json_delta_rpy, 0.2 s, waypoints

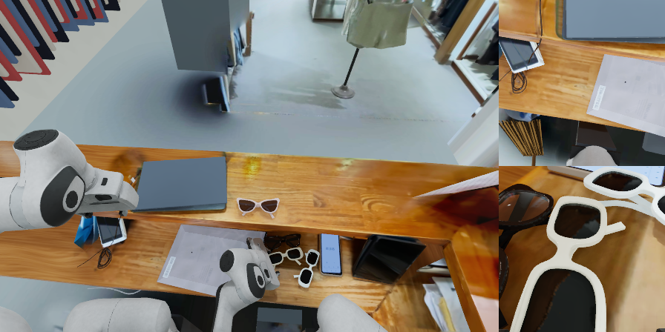R 277 -100 29, 26 -59 -76, -92 -40 -1, 78. L 229 379 485, 0 0 -100, 14 -99 0, 78. Camera -68 -27 1091, 62 4 -78, 7 -100 0

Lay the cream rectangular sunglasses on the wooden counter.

{"right": {"position": {"x": 3.1, "y": -15.8, "z": -2.0}, "rotation": {"roll": 0.3, "pitch": 0.6, "yaw": -0.3}, "grip": 0.92}, "left": {"position": {"x": 0.0, "y": 0.4, "z": 0.3}, "rotation": {"roll": 0.0, "pitch": 0.1, "yaw": 0.0}}}
